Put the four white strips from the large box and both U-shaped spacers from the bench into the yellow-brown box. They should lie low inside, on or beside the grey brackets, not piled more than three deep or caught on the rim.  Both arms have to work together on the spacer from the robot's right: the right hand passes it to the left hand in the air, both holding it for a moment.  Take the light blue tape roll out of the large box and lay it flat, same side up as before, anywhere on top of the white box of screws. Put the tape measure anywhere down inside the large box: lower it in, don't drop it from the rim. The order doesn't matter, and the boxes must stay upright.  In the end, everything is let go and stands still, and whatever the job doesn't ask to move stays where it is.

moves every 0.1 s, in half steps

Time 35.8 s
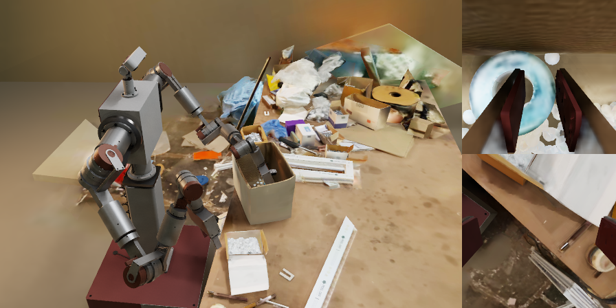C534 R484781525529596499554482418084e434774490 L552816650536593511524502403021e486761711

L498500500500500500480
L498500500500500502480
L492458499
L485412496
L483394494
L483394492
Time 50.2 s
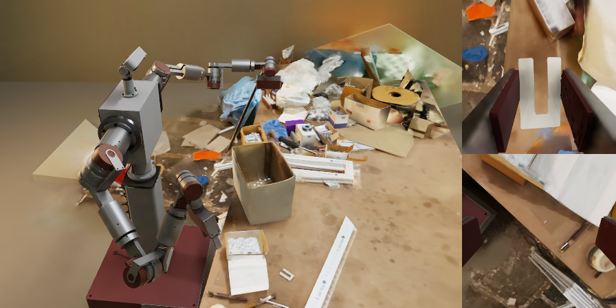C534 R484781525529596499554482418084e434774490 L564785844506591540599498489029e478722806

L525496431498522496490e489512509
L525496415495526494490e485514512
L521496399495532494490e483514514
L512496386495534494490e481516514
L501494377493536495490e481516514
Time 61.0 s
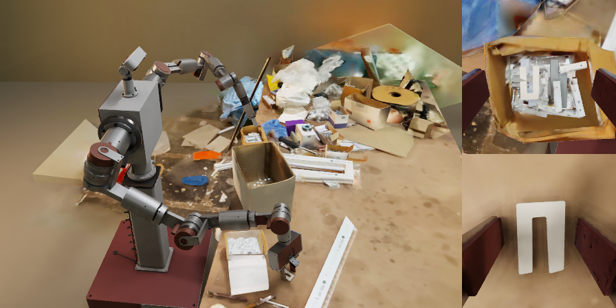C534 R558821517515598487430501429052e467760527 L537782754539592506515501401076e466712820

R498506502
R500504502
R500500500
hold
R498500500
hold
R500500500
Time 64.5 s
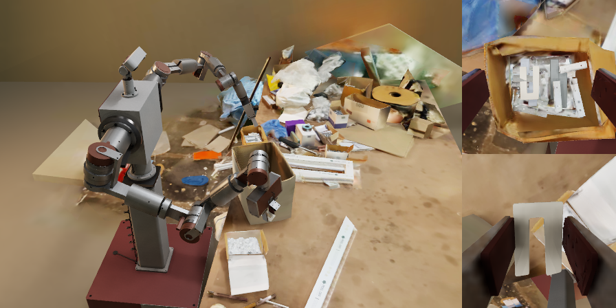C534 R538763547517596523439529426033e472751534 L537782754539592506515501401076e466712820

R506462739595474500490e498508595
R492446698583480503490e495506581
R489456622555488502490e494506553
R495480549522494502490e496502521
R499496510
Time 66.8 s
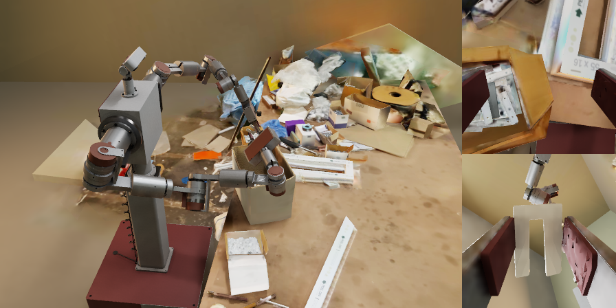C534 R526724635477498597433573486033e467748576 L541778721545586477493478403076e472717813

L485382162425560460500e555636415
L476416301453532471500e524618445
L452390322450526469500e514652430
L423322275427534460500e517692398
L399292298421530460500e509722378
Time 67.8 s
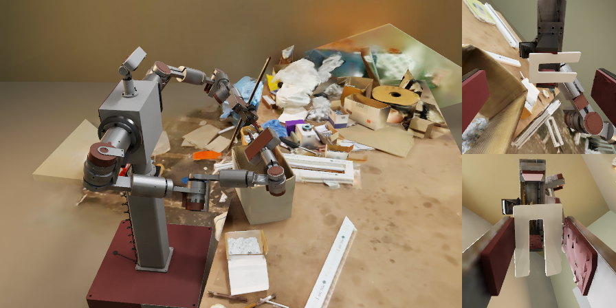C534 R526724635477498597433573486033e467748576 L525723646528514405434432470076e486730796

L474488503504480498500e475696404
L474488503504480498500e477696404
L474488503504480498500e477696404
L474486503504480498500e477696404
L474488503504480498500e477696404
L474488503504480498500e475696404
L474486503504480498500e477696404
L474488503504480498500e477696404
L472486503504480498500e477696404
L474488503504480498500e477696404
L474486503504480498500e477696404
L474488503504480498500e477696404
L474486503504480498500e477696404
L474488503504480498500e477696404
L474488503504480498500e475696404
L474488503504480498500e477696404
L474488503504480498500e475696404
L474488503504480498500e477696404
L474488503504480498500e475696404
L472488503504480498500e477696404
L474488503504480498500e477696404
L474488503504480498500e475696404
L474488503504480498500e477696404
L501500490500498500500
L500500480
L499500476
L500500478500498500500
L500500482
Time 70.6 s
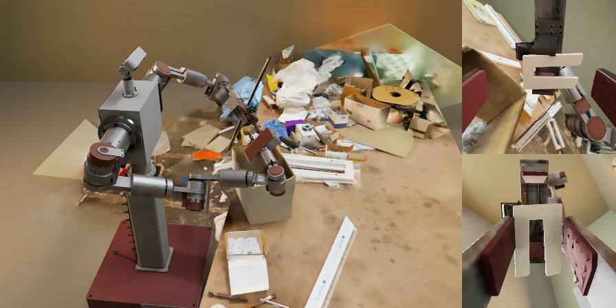C534 R526724635477498597433573486033e467748576 L525723641530514406434432469076e488733791

L500502484500498500500
L501500488e504522479
L499500488500498500500
L498500486
L499500488
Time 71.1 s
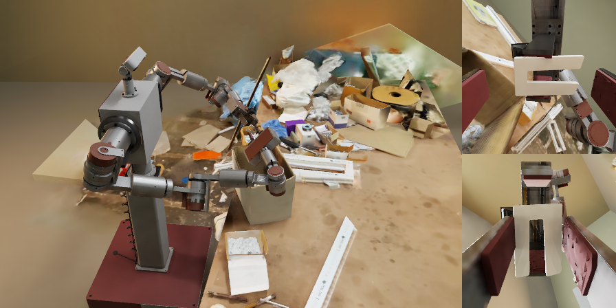C534 R526724635477498597433573486033e467748576 L525723637531514406434432468076e489738786

L501500490500498500500
L501500490
L499500492
L499500492
L501502492e500520484
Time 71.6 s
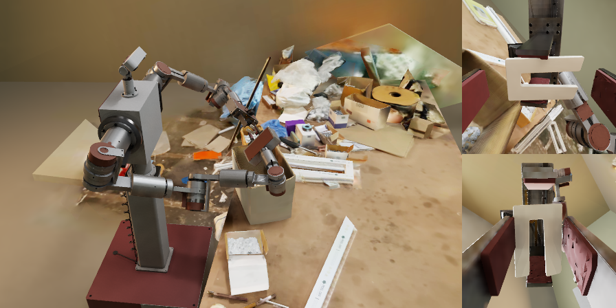C534 R526724635477498597433573486033e467748576 L525723635532514406434433467076e490740783

L501500494500498500500e500522484
L499502494
L500500496
L500500496
L499500494
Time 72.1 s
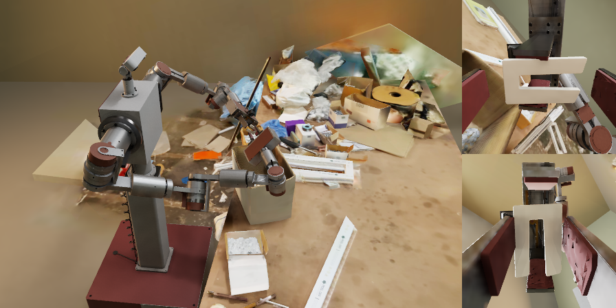C534 R526724635477498597433573486033e467748576 L525723634533514407434432467076e490743781

L499500494
L500500496
L500500496e498516486
L499500494500498500500e500518484
L499500494
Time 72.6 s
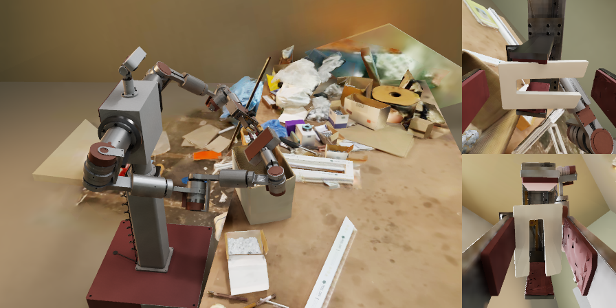C534 R526724635477498597433573486033e467748576 L525723633534514407435432466076e490745779

L500500496
L500500496
hold
hold
hold
hold
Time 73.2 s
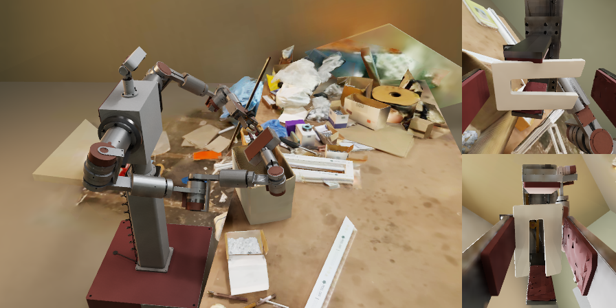C534 R526724635477498597433573486033e467748576 L525723632534514407435432466076e491745778

L502500500500500500460
L500500500500500500460
L500500500500500500460
L500500500500500500460
L500500500500500500460
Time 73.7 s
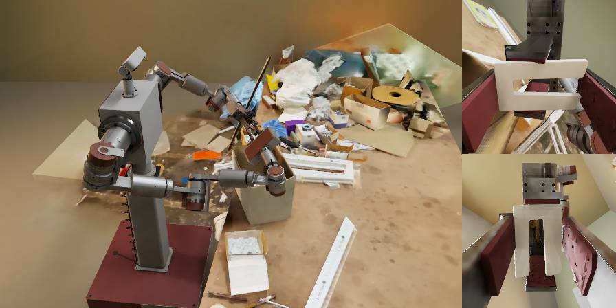C534 R526724635477498597433573486033e467748576 L525723632534514407435432466054e491745778

L500500500500500500460
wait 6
R500500500500500500540
R502500500500500500540
R502500500500500500540
R500500500500500500517
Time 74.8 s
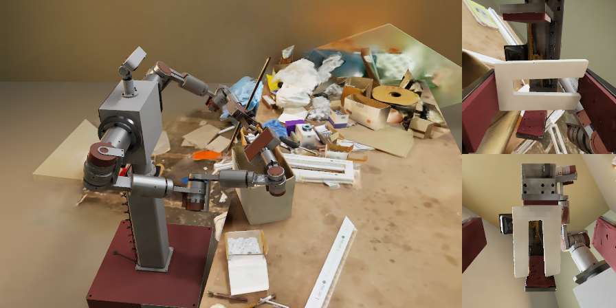C534 R526724635477498597432572486078e467748576 L525723632534514407435432466054e491745778

R500498500500500500505
hold
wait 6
R503504492500502496500e500504496
R515518468495506489500e504510479
R531534434490512479500e507516455
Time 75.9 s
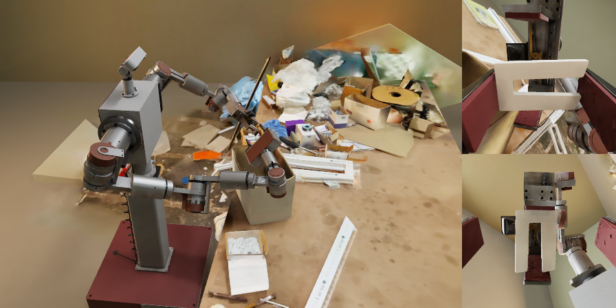C534 R528725633479500598435575486083e468748574 L525723632534514407435432466054e491745778

R541548401483518470500e509526433
R546562370476522462500e506532413
R545574342469522455500e502538393
R538582319460520450500e496538376
R526588300452518449500e485540361
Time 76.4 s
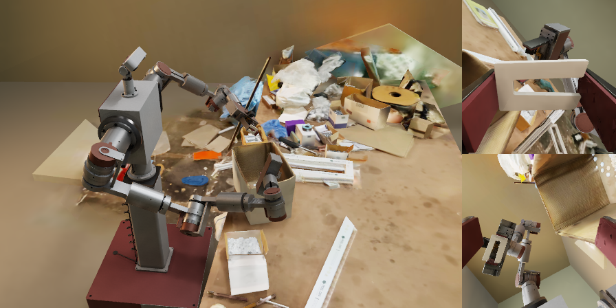C534 R539744592505532595468590471083e468757545 L525723632534514407435432466054e491745778

R511592288444512450500e473538350
R490594280438504452500e459532344
R469592274433496457500e444526341
R449590276430490465500e430518341
R430586282429482474500e417510346
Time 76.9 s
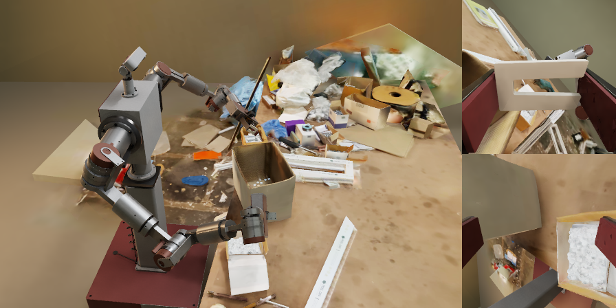C534 R532768535524574563506563423083e455764506 L525723632534514407435432466054e491745778

R411580293432476483500e408502355
R398572306435474493500e401494366
R390564323440472501500e396486381
R386554342446470506500e398480397
R386544362455472511500e404476412
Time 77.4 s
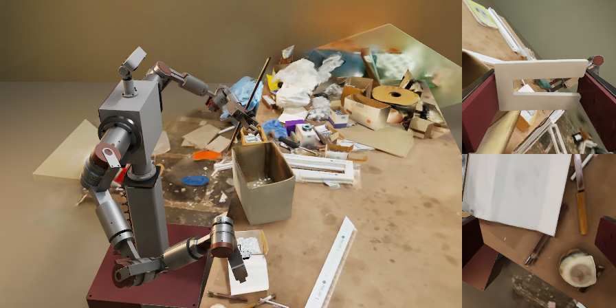C534 R505785490516597520533514407083e431761475 L525723632534514407435432466054e491745778

R395534387463476514500e414474429
R410524409471480513500e430476447
R432516435481484512500e448482464
R460510464489492507500e470488479
R485504488e487496491
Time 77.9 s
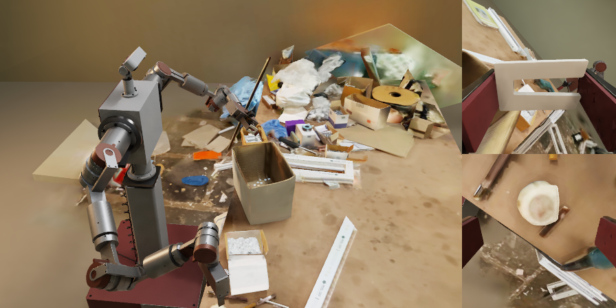C534 R488789472505600503545500411083e416757464 L525723632534514407435432466054e491745778

R498500496
hold
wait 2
L506504503502498502490e500498500
L526512515505492506490e498500502
L550524533507484511490e495504507
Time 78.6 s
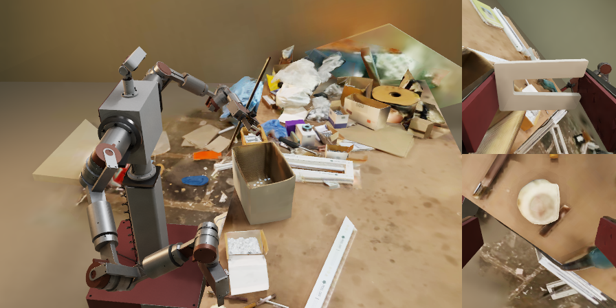C534 R488790472505600502546500411083e416757463 L529725634537518409438431462054e490745778

L572538552510476517490e493506509
L586550571513470523490e489508513
L592562590515464529490e489508513
L595572610518460532490e488510515
L587580629518458536490e484510518
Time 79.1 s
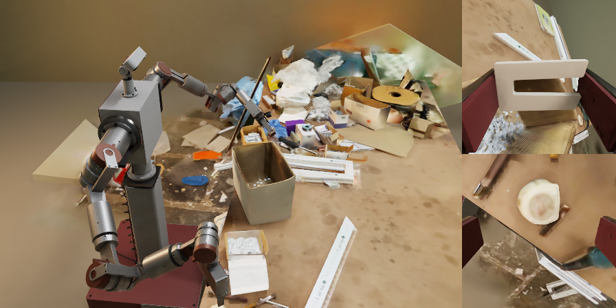C534 R488790472505600502546500411083e416757463 L552740657556541428472427437054e487747782

L572584645519456542490e482512520
L556590657519456544490e482512518
L532590661517458546490e480514520
L508588664517458548490e478512521
L488580662515460549490e480512520
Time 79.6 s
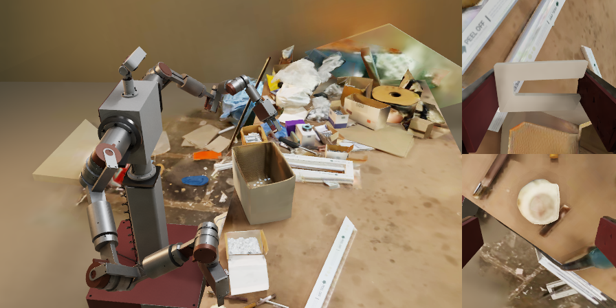C534 R488790472505600502546500411083e416757463 L562764699554575461530439426054e483751787

L469572654515464547490e478512521
L452564644513466547490e480512518
L440552629513470545490e480512516
L434542614511476541490e481510514
L434530598508480535490e481510514
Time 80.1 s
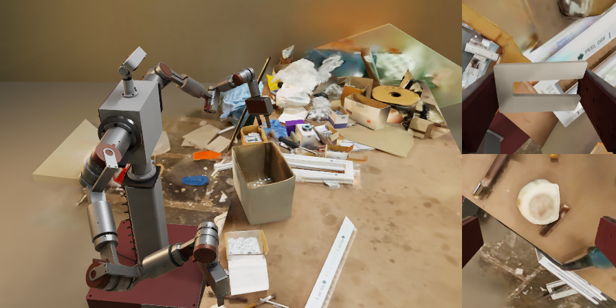C534 R488790472505600502546500411083e416757463 L548778734527595482569468435053e478753791

L439522581507482531490e485508512
L447514564505486526490e489506509
L461510545504492518490e491506507
L477506525503496510490e494504503
L491502509e498502502
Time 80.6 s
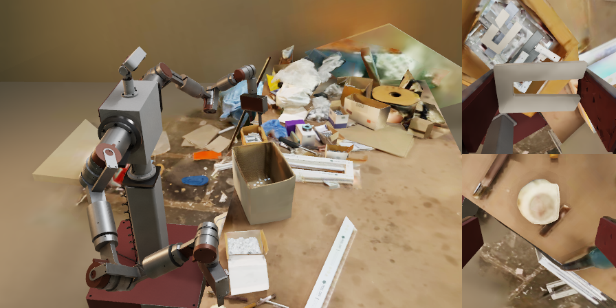C534 R488790472505600502546500411083e416757463 L538781747512599488578483440053e475755793

hold
hold
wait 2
L500504500500494502490e500502498
L502518500500480504490e501510490
L502536500501464508490e500522482
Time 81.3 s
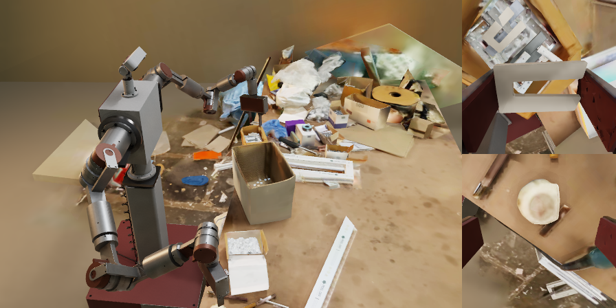C534 R488790472505600502546500411083e416757463 L538783747510599489585485450053e475756791

L500552498503452512490e499530474
L498562496504444514490e498534468
L496566496506440513490e496536466
L493564495507442511490e496534466
L491556495507450509490e495530470
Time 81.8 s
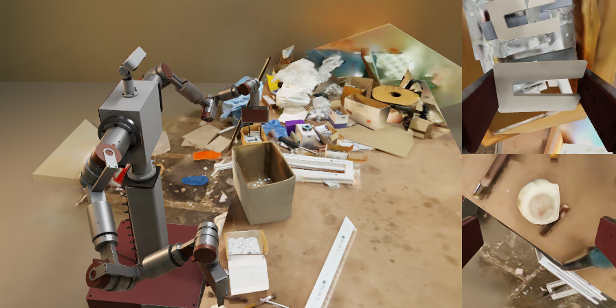C534 R488790472505600502546500411083e416757463 L537799746503600497600497500053e474764784

L491544495507462507490e495524476
L496526496505476506490e498514484
L498510498500492502490e499506494
hold
hold
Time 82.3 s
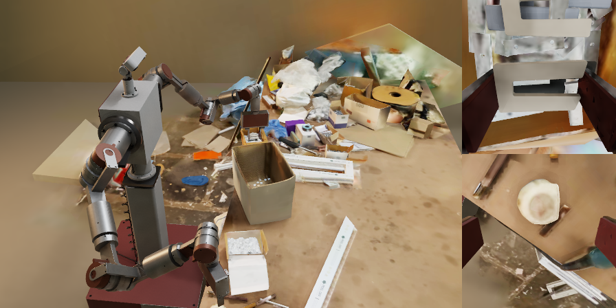C534 R488790472505600502546500411083e416757463 L536804746500600499599500515053e474767781

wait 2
L500502500
L500504500
L500506500
L500506502
L500504500
L500504500
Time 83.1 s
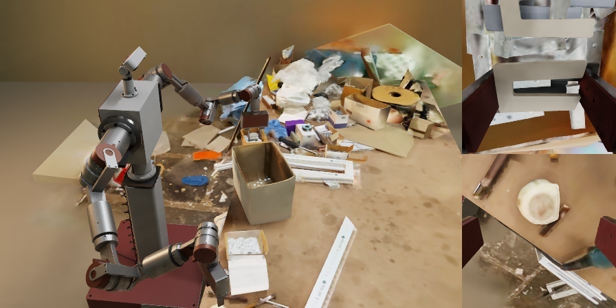C534 R488790472505600502546500411083e416757463 L536805746500600499599500515053e473768781

L500506500
L500506500
L500506500
L500500500
L500500500
L500500500
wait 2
L500498500
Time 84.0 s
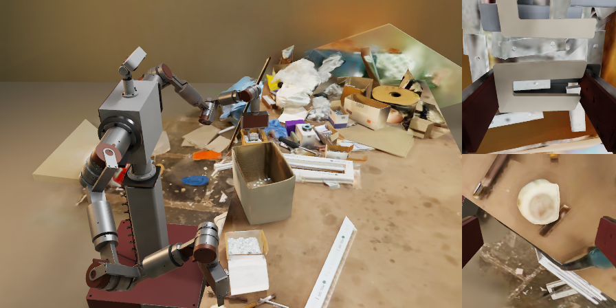C534 R488790472505600502546500411083e416757463 L536806746500600499599500515053e473768781

L500498500500500500514
L500500500500500500509
L500500500500500500505
hold
hold
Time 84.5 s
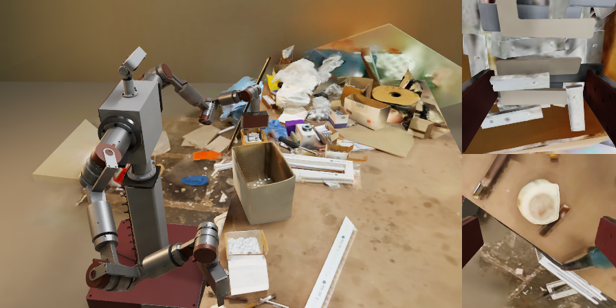C534 R488790472505600502546500411083e416757463 L536806746500600499599500515063e474767781

hold
hold
L500452500
L500404500
L504386500
L502390500
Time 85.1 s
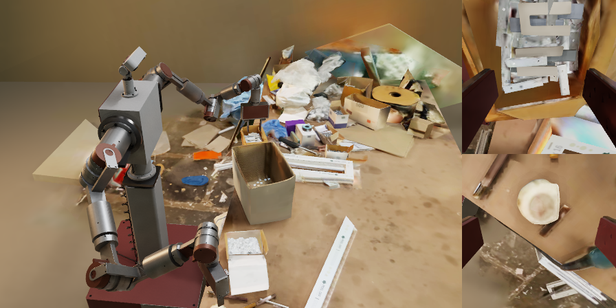C534 R488790472505600502546500411083e416757463 L535788746499600500599501515063e479761780

L502390498
L502390498
L502434500e525454505
L502480500e505480511
hold
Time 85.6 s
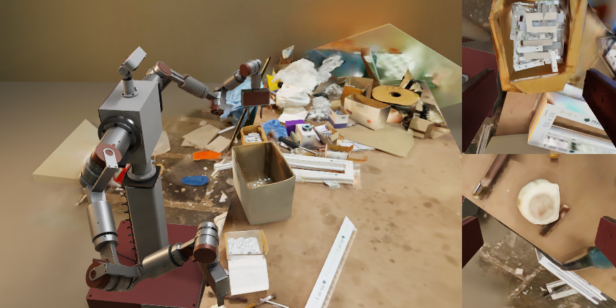C534 R488790472505600502546500411083e415757464 L536771746500600500599500515063e486750779

hold
hold
R504528502e494510503
R513588505e479532512
R511632505e466546518
R503614506e470538515
